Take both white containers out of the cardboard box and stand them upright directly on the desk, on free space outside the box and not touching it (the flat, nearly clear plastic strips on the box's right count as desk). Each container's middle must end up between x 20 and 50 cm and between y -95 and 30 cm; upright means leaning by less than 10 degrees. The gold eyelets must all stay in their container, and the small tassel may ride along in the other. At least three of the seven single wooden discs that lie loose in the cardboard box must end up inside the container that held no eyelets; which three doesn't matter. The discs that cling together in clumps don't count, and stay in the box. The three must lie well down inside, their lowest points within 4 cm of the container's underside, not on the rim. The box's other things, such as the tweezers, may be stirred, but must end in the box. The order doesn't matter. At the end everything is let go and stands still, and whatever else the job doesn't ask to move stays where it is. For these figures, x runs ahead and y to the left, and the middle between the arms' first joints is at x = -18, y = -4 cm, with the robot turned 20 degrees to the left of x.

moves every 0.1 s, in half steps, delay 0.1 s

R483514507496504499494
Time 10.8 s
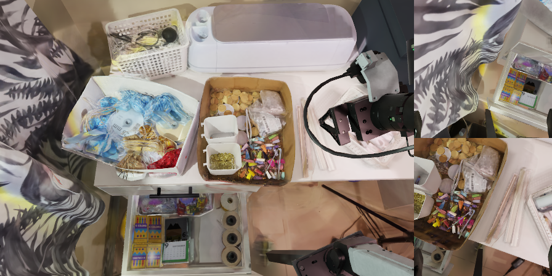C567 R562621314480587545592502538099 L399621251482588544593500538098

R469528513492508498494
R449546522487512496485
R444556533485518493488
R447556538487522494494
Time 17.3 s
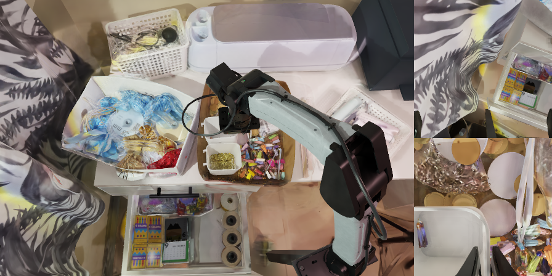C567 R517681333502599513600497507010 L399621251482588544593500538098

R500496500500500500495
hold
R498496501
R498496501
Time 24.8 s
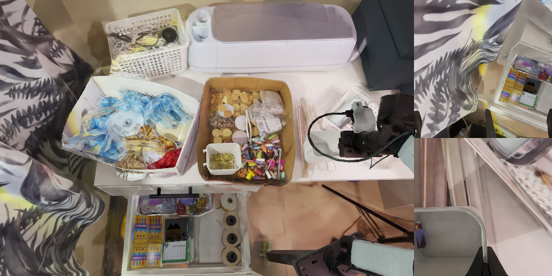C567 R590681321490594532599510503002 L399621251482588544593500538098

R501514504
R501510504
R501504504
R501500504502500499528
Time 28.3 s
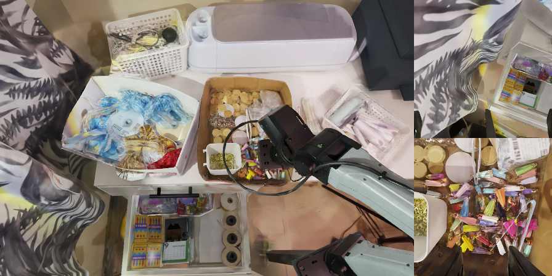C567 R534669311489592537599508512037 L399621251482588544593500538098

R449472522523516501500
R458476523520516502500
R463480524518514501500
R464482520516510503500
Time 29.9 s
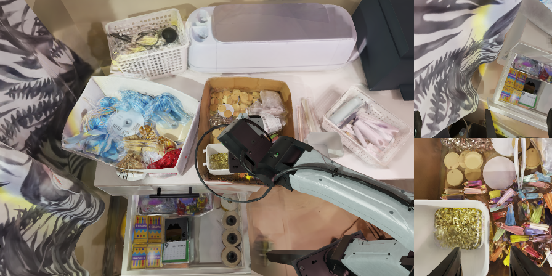C567 R519672312489590543599508507039 L399621251482588544593500538098

R499486510509504499500
R497488510506504500500
R498488508
R496490505
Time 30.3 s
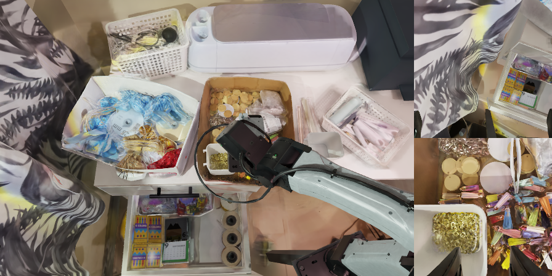C567 R519672313492589546600507505039 L399621251482588544593500538098

R497494503
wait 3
R498518499
R498536499497498503500
R498538499
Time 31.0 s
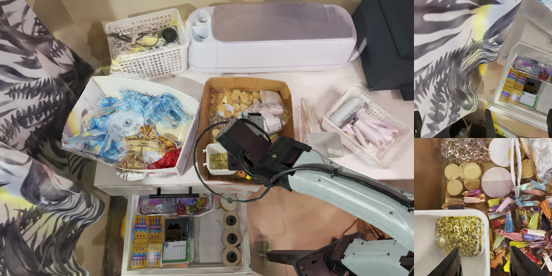C567 R518671314491588547600508505039 L399621251482588544593500538098

R504548495
R506550494
R506550494
R509548492
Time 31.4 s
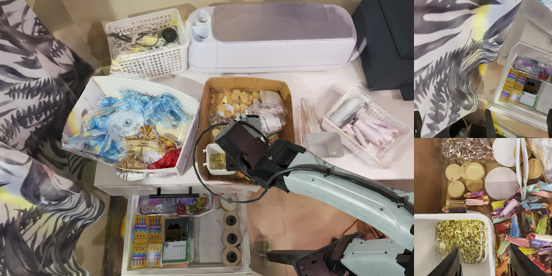C567 R517675314490587548600508505039 L399621251482588544593500538098

R509544492
R509538492
R509536492
R509538492494500498500
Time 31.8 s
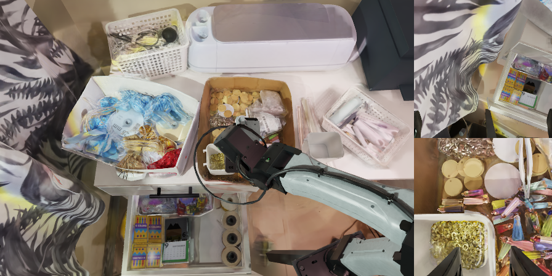C567 R517678315490587548599509505039 L399621251482588544593500538098

R509540490494500498500
R512536489492498498494
R512530489494498498494
R512524489494498498489
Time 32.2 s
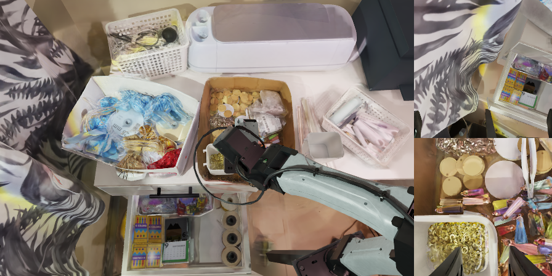C567 R517681315490587548599509505035 L399621251482588544593500538098

R512524489494498498492
R514524488492498498500
R514524488492498498500
R512518489494500498500
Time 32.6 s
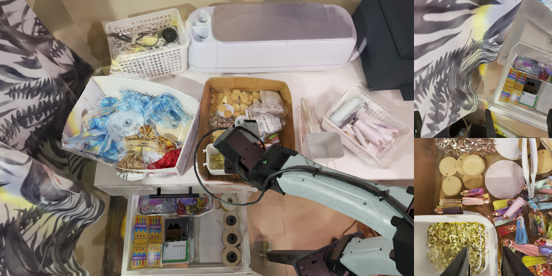C567 R517682315490587548599509505026 L399621251482588544593500538098

R504510493
R501504498498498501494
R500502500498500501494
R500502500498500499488
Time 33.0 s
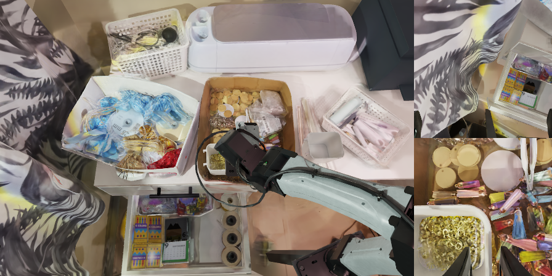C567 R518683313490588546599508505023 L399621251482588544593500538098

R502502501500500500488
R504500501500500500490
R502500501500500500494
R500498500500500500495
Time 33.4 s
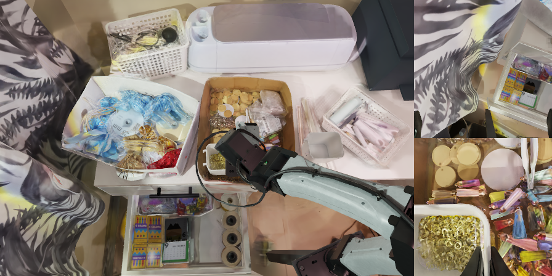C567 R518684313490588546600509505006 L399621251482588544593500538098

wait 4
R498498499500500500504
hold
hold
hold
R498476499
R498454499
R499412502
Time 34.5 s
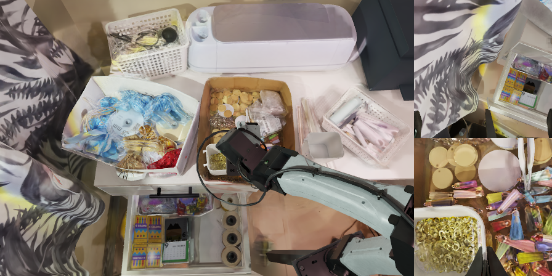C567 R519684313491589545600508505002 L399621251482588544593500538098

R496372505
R518356524505500504500
R546360539
R573404548
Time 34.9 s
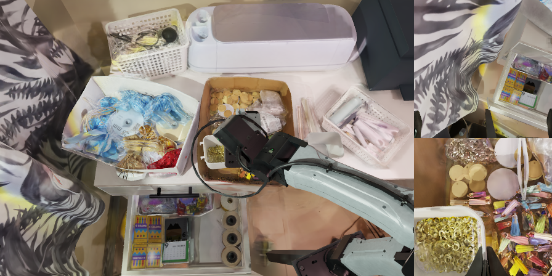C567 R517669316489588546599509506002 L399621251482588544593500538098

R586442554
R578464551
R567468554
R558464562505494504500
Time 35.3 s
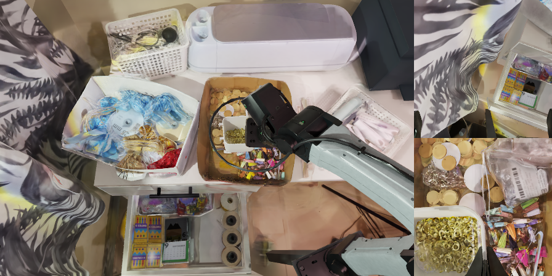C567 R531663325493590544600506502002 L399621251482588544593500538098

R555466565505494506500
R554472569506494506500
R553478573505492504500
R553484573505492504500
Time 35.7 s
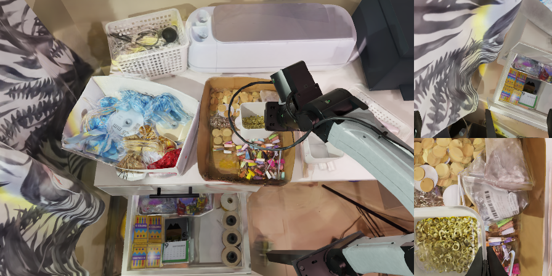C567 R542661334493590543600507501002 L399621251482588544593500538098

R549480578507492504500
R551478580509494505500
R550476582509494505500
R553476581509494505500
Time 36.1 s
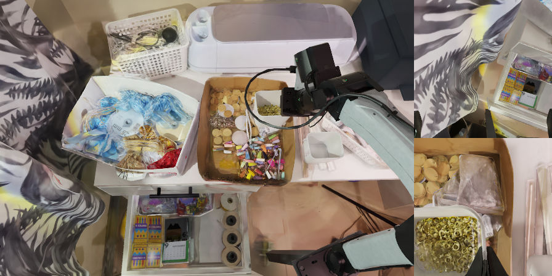C567 R552661344494591542600506501002 L399621251482588544593500538098

R555476580509494505500
R556478578509494505500
R556480576507494504500
R557484574505494504500
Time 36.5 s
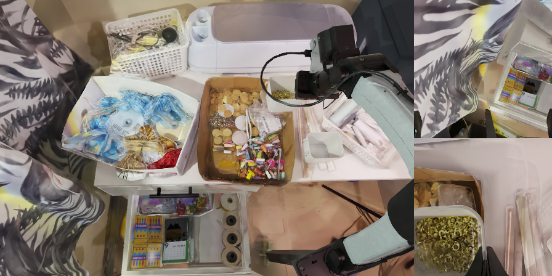C567 R562661355493590544600507501002 L399621251482588544593500538098

R558486570505494504500
R559486566503494503500
R560486564503496503500
R560486564503496505500
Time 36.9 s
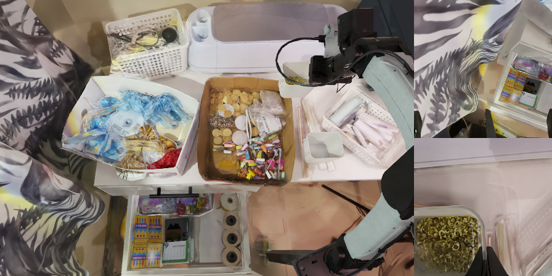C567 R573660367493589545600507501002 L399621251482588544593500538098

R560492562501496504500
R561496561501496504500
R559500560
R549526546499496504500
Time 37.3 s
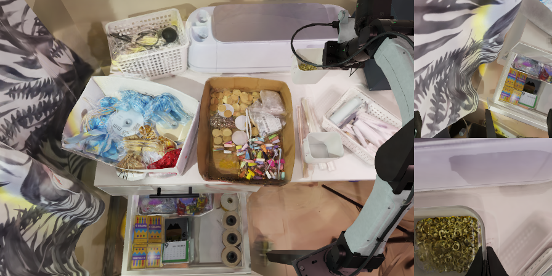C567 R583660378493589546600507501002 L399621251482588544593500538098

R536546534499496504500
R525558520499496504500
R515542519503496505500
R509538519505496504500
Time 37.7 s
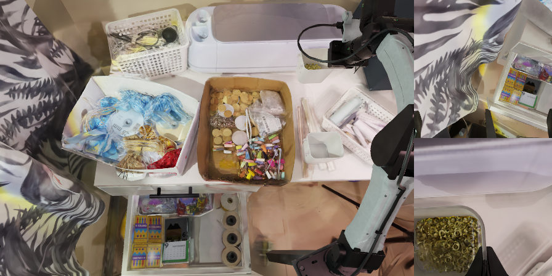C567 R589667382493590543600507502002 L399621251482588544593500538098

R507536519507498504500
R505538516507498504500
R505538516507500504500
R505530516507500504500
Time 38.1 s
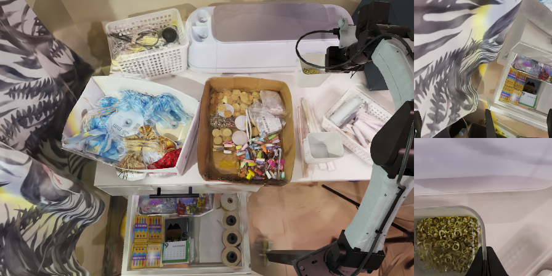C567 R589673382492590542600507503002 L399621251482588544593500538098

R507520519507500504500
R507518519507500504500
R506522514507500504500
R505526512505500504500
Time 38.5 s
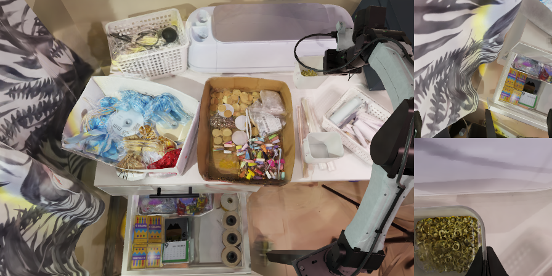C567 R589676383492590543600507503002 L399621251482588544593500538098

R505524510505500504500
R506512514507500504500
R506508514507500504500
R507504512507500504500
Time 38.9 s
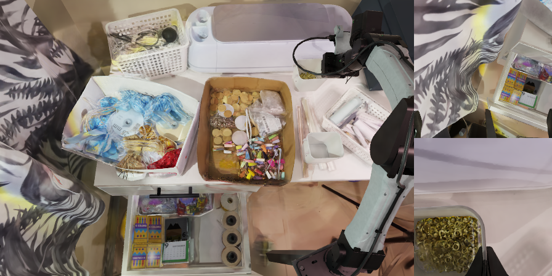C567 R589678383492590543600507503002 L399621251482588544593500538098

R505504512505500504500
R505506510505500504500
R505504510
R505504506
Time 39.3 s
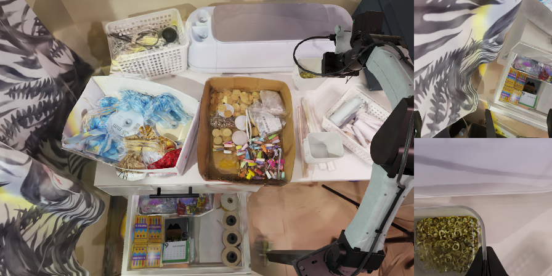C567 R589679384492589544600508503002 L399621251482588544593500538098

R501504502
hold
hold
hold
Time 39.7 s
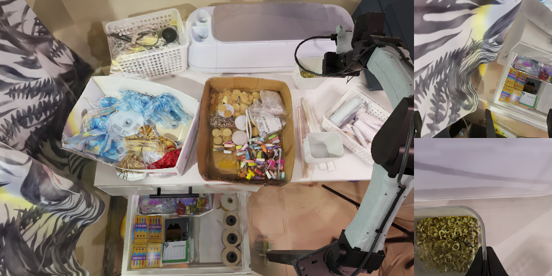C567 R590679385491589546600509503002 L399621251482588544593500538098

hold
R498508499
R498514499
R498520499
R498516499
R499514502
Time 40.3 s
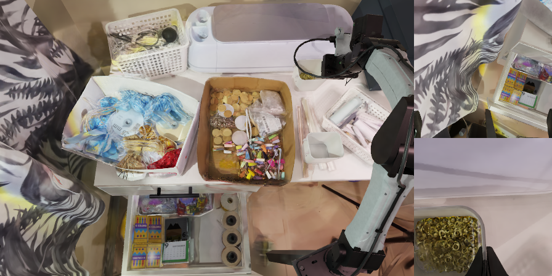C567 R590681384491589545600509503002 L399621251482588544593500538098

R499512504
R499512504
R499508504
R499504504
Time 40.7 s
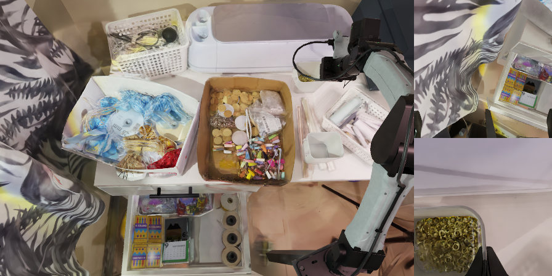C567 R590684384491589545600509503002 L399621251482588544593500538098

R499498504500500500528
R499498502500500500528
R500500500500500500517
hold
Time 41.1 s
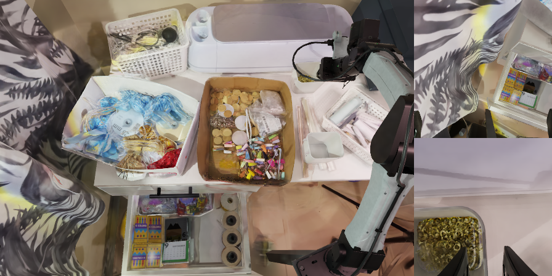C567 R590684384490589545600509503029 L399621251482588544593500538098

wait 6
R500474500
R500450500
R493404496
R484370491
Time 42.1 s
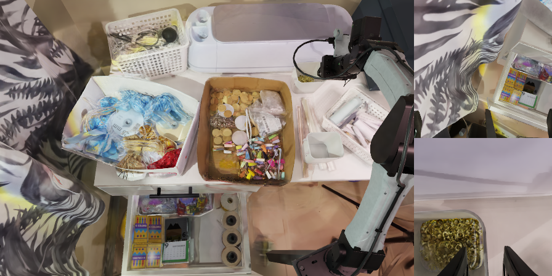C567 R590681385490588546600509503029 L399621251482588544593500538098

R456394472494496498500
R432428454490490497500
R409460436487486496500
R425462445491490495500
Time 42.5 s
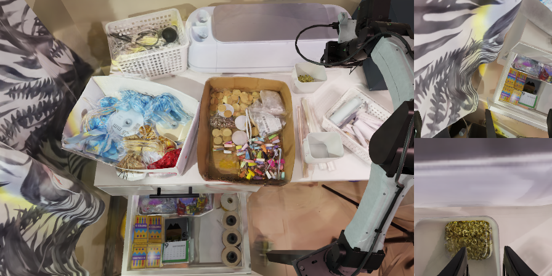C567 R585670385489588545599509507029 L399621251482588544593500538098

R432460448495492494500
R439460454498494493500
R432466450499494491500
R443466460500496492500
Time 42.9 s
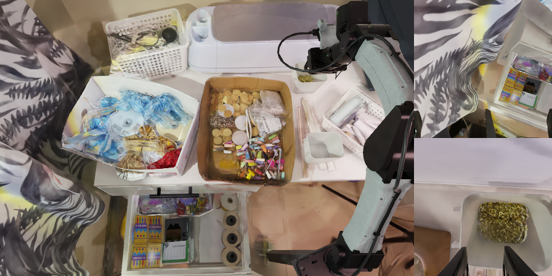C567 R573670379486591540599509514029 L399621251482588544593500538098

R439466460502496492500
R440464463504496493500
R433466460505494491500
R444460472508496494500
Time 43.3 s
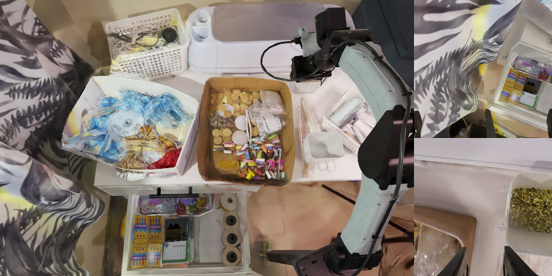C567 R561672373485593535598508520029 L399621251482588544593500538098

R443460474508496494500
R442460472508496494500
R433464467509496492500
R444462472508496494500
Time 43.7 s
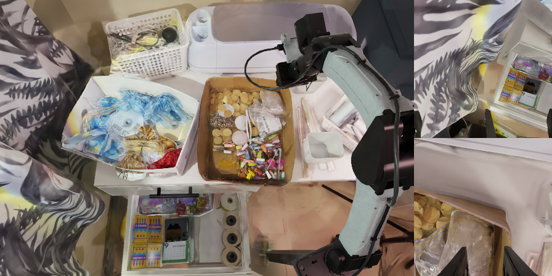C567 R551673369485593532596507526029 L399621251482588544593500538098

R444462472508496494500
R444462472508498494500
R435466467508496494500
R446466471508496494500
